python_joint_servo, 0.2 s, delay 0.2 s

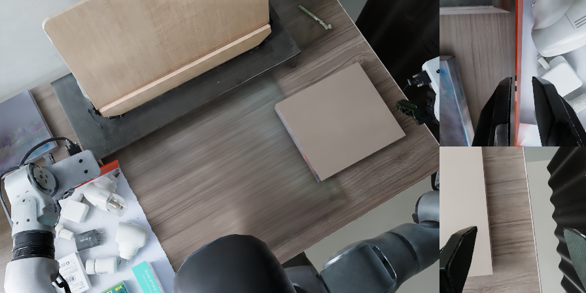R joints -9 -67 -26 39 18 41 59, 199 -477 85, 53 -5 -85, -11 -99 -1, 75. L joints -87 57 -82 32 -15 17 -65, 359 196 68, 12 -12 -99, -99 0 -12, 16. Camera 90 13 975, 22 -11 -97, -46 -89 0
right.servo_j([-0.158, -1.169, -0.461, 0.682, 0.311, 0.715, 1.032])
right.gripper.move(0.075)
left.servo_j([-1.520, 0.987, -1.427, 0.554, -0.263, 0.289, -1.136])
left.gripper.move(0.016)

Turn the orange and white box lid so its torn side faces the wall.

right.gripper.move(0.076)
left.servo_j([-1.521, 0.990, -1.432, 0.562, -0.253, 0.292, -1.139])
left.gripper.move(0.017)
